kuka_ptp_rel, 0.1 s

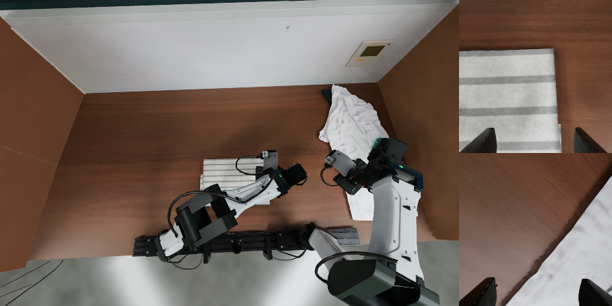R joints -32 69 58 -64 0 -73, 202 -376 172, 21 -14 -97, 63 -74 24, 49. L joints -66 124 86 -38 -31 -60, 272 -125 64, 56 1 -83, 0 -100 -2, 47. Camera 62 26 804, 37 -1 -93, -4 -100 -1

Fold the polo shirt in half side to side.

R: PTP_REL {A1 -0.09, A2 -0.07, A3 -0.05, A4 0.37, A5 0.26, A6 0.14}
R: GRIP(50.1)
L: PTP_REL {A1 0.55, A2 1.09, A3 0.35, A4 1.02, A5 0.14, A6 0.59}
L: GRIP(46.3)
